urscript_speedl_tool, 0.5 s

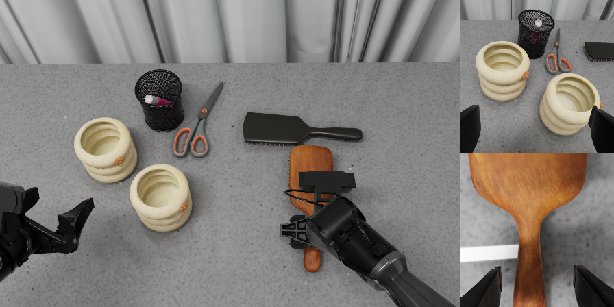R 150 818 280, 2 97 23, 100 -1 -3, 55. L -253 640 269, 32 53 78, 95 -14 -29, 82. Camera 861, -1 88 48, 100 1 0

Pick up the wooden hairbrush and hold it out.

speedl(in_tool([-0.001, -0.002, 0.028, 0.00, 0.01, 0.03]), a=5) # right
rq_move(128) # right
speedl(in_tool([0.000, 0.000, 0.000, 0.00, 0.00, 0.00]), a=5) # left
rq_move(49) # left
